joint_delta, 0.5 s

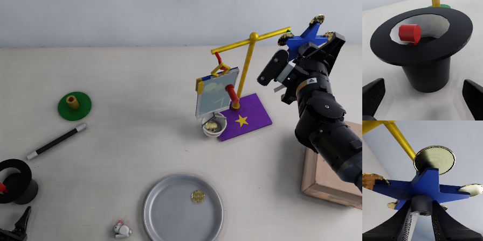R joints 16 85 -64 -76 31 15, 448 -247 323, 92 -18 -35, 26 -38 89, 24. L joints 93 121 -18 97 -62 19, 186 443 41, 89 -10 -44, -20 -97 -17, 97. Camera 2 -2 862, 47 2 -88, 2 -100 -1

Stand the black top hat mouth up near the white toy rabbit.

R499513495496499505488 L500500500500500500501
